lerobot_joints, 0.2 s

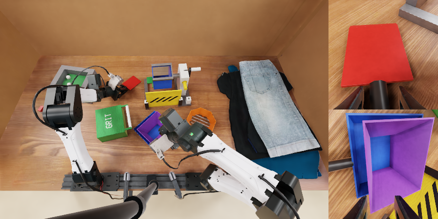R joints 46 63 44 -43 0 -90, 184 -56 134, 35 35 -87, 60 63 49, 27. L joints 3 128 68 11 42 36, 501 185 13, 57 -61 -55, -73 -69 1, 35. Camera -48 -50 805, 46 0 -89, 0 -100 0
{"right_j1.pos": 46.3, "right_j2.pos": 62.5, "right_j3.pos": 44.0, "right_j4.pos": -42.7, "right_j5.pos": -0.4, "right_j6.pos": -90.1, "right_grip.pos": 28, "left_j1.pos": 3.4, "left_j2.pos": 128.0, "left_j3.pos": 68.5, "left_j4.pos": 11.2, "left_j5.pos": 41.5, "left_j6.pos": 35.6, "left_grip.pos": 37}

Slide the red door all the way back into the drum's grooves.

{"right_j1.pos": 46.4, "right_j2.pos": 62.4, "right_j3.pos": 44.4, "right_j4.pos": -42.8, "right_j5.pos": 0.2, "right_j6.pos": -89.8, "right_grip.pos": 29, "left_j1.pos": 4.0, "left_j2.pos": 128.9, "left_j3.pos": 69.8, "left_j4.pos": 10.8, "left_j5.pos": 40.5, "left_j6.pos": 35.2, "left_grip.pos": 36}
